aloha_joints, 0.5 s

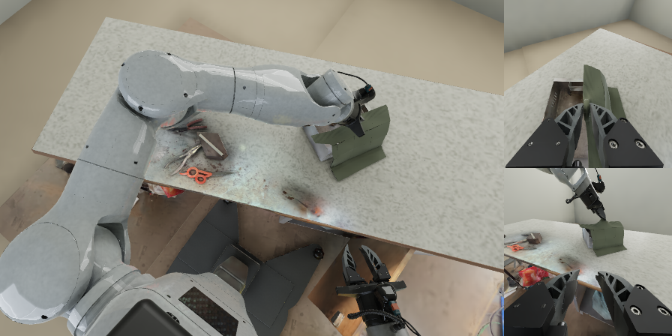R joints -45 22 -3 -138 61 -19 3, 301 -213 138, 70 58 -42, 64 -77 0, 33. L joints -8 -73 23 -70 -119 28 19, 629 -39 146, 56 -36 -74, -53 -85 2, 9. Camera 181 9 757, 23 17 -96, 58 -82 -1
[-0.133, -1.274, 0.399, -1.216, -2.070, 0.493, 0.340, 0.11, -0.794, 0.390, -0.058, -2.412, 1.068, -0.328, 0.047, 0.42]

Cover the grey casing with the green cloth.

[-0.228, -1.201, 0.574, -1.121, -2.039, 0.484, 0.098, 0.00, -0.794, 0.390, -0.058, -2.412, 1.068, -0.328, 0.047, 0.43]
